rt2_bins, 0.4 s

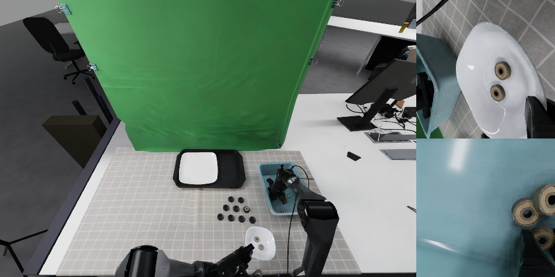R 375 -310 17, -2 0 -100, -94 -35 2, 20. L 106 -124 83, 40 -63 -66, -37 55 -75, 3. Camera -48 33 923, 69 1 -72, 0 -100 -2

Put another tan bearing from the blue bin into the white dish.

0 121 133 167 129 129 130 232 128 128 128 128 128 128 255
